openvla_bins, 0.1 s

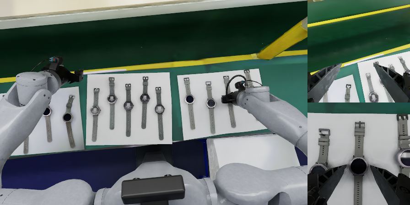R 369 -21 988, -2 -5 100, 100 -9 1, 60. L -332 -133 831, 9 -41 91, 98 19 -1, 83. Camera 990, 0 -16 -99

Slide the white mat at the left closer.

128 128 124 128 128 128 187 131 128 129 127 130 128 131
